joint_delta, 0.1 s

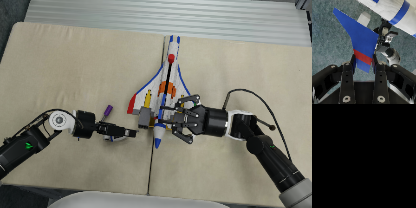R joints -32 -28 46 -79 -88 39 40, 389 -25 217, 8 100 0, -86 7 -50, 34. L joints -30 38 -54 -87 18 -9 -46, 358 71 125, 4 -90 -43, 33 42 -85, 50. Camera 98 -28 962, 39 3 -92, 8 -100 0

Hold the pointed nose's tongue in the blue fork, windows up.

R499499502500498498500466 L446495477526467493439501
